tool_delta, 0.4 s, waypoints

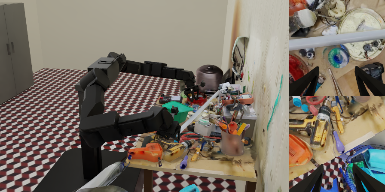R 130 657 1244, 41 86 32, 77 -14 -62, 53. L 338 740 1959, 24 92 -32, -56 -14 -82, 65. Base. Camera 818, 0 34 94, 100 0 0

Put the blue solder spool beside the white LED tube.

R500500500500500500501 L511503510500503500502 B500500500
